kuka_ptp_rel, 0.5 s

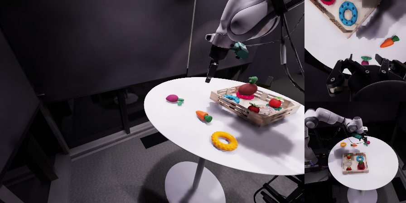R joints -8 20 10 -105 -7 137 -31, 689 19 155, 21 0 -98, -60 79 -13, 84. Camera 275 565 378, 77 -40 -49, -47 -88 -3

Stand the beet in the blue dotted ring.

PTP_REL {A1 -7.34, A2 13.34, A3 12.94, A4 -0.85, A5 13.37, A6 26.70, A7 -9.90}
GRIP(84.1)
